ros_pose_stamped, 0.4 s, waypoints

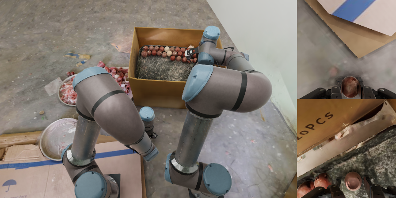R 669 -332 250, 18 -1 -98, -76 63 -15, 44. L 318 14 18, 0 0 -100, 65 76 0, 31. Camera -80 14 1112, 52 -2 -85, -6 -100 -2
right_pose: {position: {x: 0.6691, y: -0.3317, z: 0.2495}, orientation: {x: -0.426, y: 0.900, z: -0.045, w: 0.079}}
right_gripper: {position: 0.0444}
left_pose: {position: {x: 0.3180, y: 0.0141, z: 0.0178}, orientation: {x: -0.344, y: -0.939, z: -0.002, w: 0.003}}
left_gripper: {position: 0.0309}

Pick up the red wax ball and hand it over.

right_pose: {position: {x: 0.6587, y: -0.3291, z: 0.2968}, orientation: {x: -0.426, y: 0.901, z: -0.038, w: 0.076}}
right_gripper: {position: 0.0461}
left_pose: {position: {x: 0.3192, y: 0.0142, z: 0.0640}, orientation: {x: -0.345, y: -0.938, z: 0.006, w: -0.014}}
left_gripper: {position: 0.0009}
